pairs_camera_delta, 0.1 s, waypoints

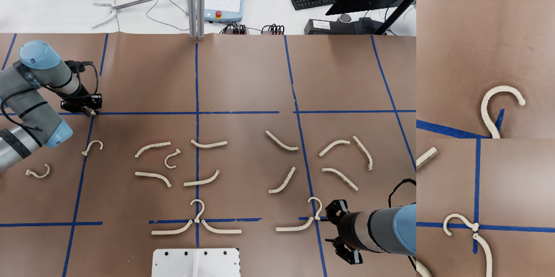R 319 243 603, -2 36 93, 6 93 -36, 45. L -437 -99 856, -3 36 93, 97 -22 11, 31. Camera 798, 2 -36 -93

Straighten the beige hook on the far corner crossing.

R: position x=+0 y=+0 z=+0 rotation rx=+0.0 ry=+0.0 rz=+0.1 grip=-1 | L: position x=+1 y=-8 z=-21 rotation rx=+0.0 ry=+0.1 rz=+0.1 grip=-1
